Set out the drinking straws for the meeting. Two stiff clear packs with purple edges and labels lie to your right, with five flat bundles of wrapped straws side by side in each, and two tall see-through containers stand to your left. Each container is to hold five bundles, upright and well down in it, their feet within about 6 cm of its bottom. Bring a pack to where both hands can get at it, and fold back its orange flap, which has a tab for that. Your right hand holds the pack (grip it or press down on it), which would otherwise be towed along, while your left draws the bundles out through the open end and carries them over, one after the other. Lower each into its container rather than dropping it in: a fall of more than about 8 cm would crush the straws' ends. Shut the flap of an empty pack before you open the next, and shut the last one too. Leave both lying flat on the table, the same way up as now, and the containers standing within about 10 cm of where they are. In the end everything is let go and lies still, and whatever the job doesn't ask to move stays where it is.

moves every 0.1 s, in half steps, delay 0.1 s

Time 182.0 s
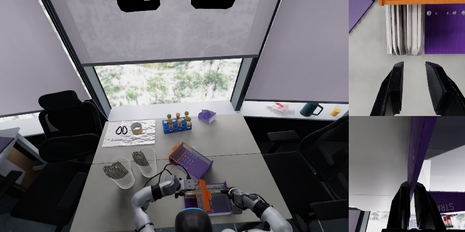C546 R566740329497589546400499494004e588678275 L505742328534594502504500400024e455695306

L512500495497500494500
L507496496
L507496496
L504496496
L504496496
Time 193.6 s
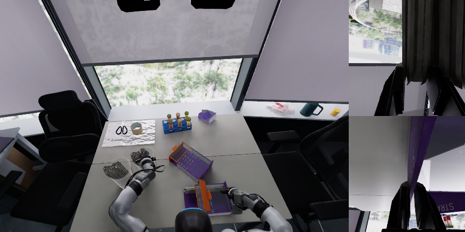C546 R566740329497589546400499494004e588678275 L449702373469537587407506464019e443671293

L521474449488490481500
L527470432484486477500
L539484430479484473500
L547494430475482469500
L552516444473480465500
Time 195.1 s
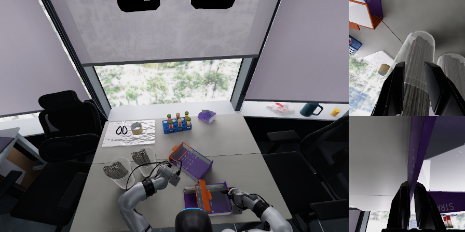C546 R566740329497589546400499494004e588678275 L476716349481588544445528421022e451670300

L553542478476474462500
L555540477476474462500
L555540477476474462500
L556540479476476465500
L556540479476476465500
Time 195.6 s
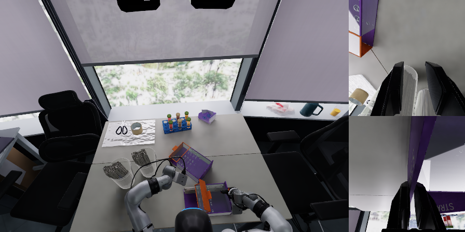C546 R566740329497589546400499494004e588678275 L487726343498597524468522408024e454676304

L556538479478476464500
L556538479478476464500
L539520486486484475500
L536516489487486477500
L533516489488486478500
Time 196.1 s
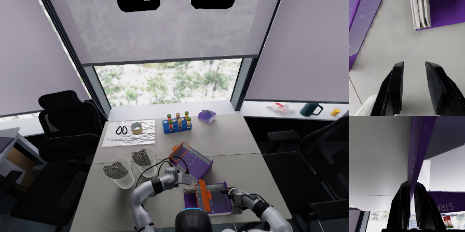C546 R566740329497589546400499494004e588678275 L497735339517598510488512401024e457684307

L538522485484486477500
L527510491491492484500
L522506494494494487500
L520506492494494487500
L522508491492494488500
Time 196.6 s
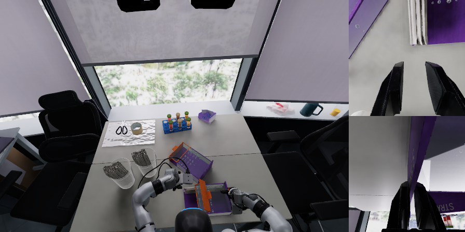C546 R566740329497589546400499494004e588678275 L502739337528596505498505400024e457689307

L520506492492494488500
L519506494493496490500
L519506494495496488500
L520506492495496488500
L517502492496498490500
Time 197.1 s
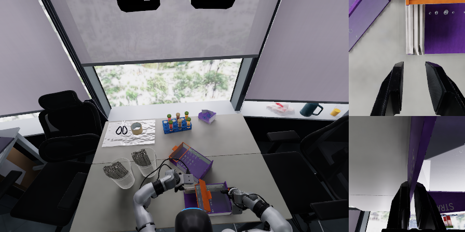C546 R566740329497589546400499494004e588678275 L505742336534594501503500400024e458693307

L512498495497500494500
L509496498
L507496496
L507496496
L507496496
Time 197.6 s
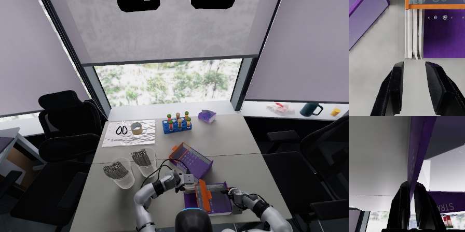C546 R566740329497589546400499494004e588678275 L506743335536593501504499400024e458694307

L506496497
L504496499
L503496500
hold
hold
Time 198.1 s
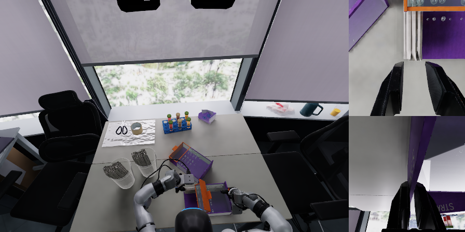C546 R566740329497589546400499494004e588678275 L507742335537593500504499400024e458694307

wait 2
L509520498
L516542499
L521562500
L518570505
L508550506501496504476
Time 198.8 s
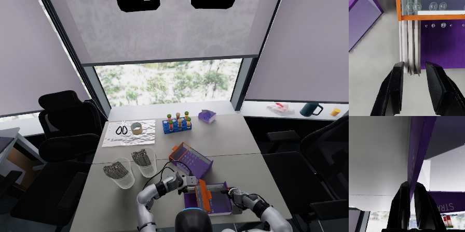C546 R566740329497589546400499494004e588678275 L511748334539592499503498400024e461697308

L498528504500496503476
L492514500498498504487
L493512498498498504492
L492512497498498504492
L492512497498498504492
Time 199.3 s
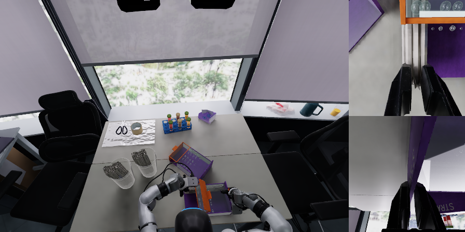C546 R566740329497589546400499494004e588678275 L513752335539592501504499400008e462700307

L476512497
L462510497
L437508490
L413508485497496506492
L416510482497494506492
L420508483498496504492
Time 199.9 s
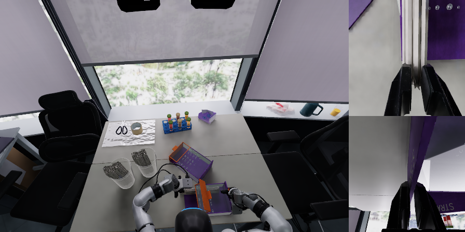C546 R566740329497589546400499494004e588678275 L504752334539592500502500400008e455699305

L417508480497496503493
L425508479496496504492
L429506478
L426504478
L432504478
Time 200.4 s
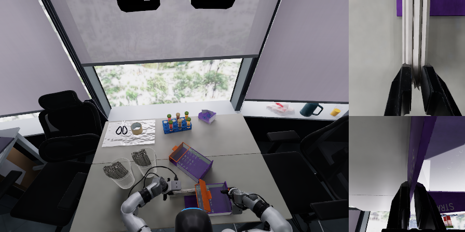C546 R566740329497589546400499494004e588678275 L488752331538593502505500400008e444697298

L434502478
L429504475
L435504476
L435502476
L428500474
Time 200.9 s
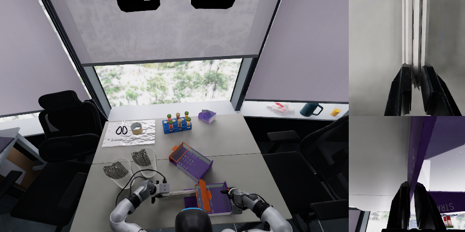C546 R566740329497589546400499494004e588678275 L473752328537593502505501400008e436693289

L430500480
L437468484498500513493e485478468
L438436486499500525493e487466471
L447398492501500537492
L466382498501502543493
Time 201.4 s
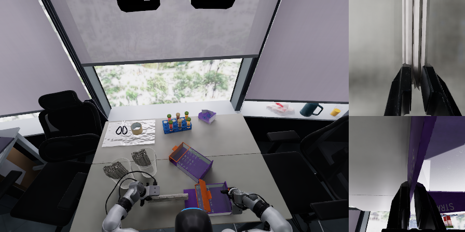C546 R566740329497589546400499494004e588678275 L458746323528596499505498400008e432688283

L480380505504504543492
L478386506505506544492
L486400518511514539492
L494412527514522533492
L500424530514526530492
